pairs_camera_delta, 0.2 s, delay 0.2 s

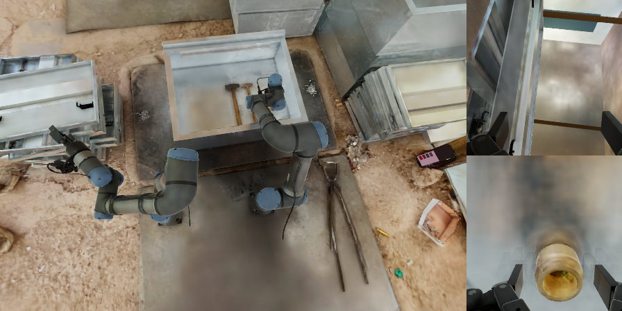R 265 -352 1508, 10 22 97, -21 -95 24, 71. L -747 -105 945, -73 -64 23, -6 -28 -96, 88. Camera 1374, 5 -31 -95

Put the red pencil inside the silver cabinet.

R: position x=+0 y=-4 z=-12 rotation rx=-0.1 ry=+0.0 rz=+0.0 grip=-1 | L: rotation rx=+0.1 ry=+0.0 rz=+0.0 grip=+1
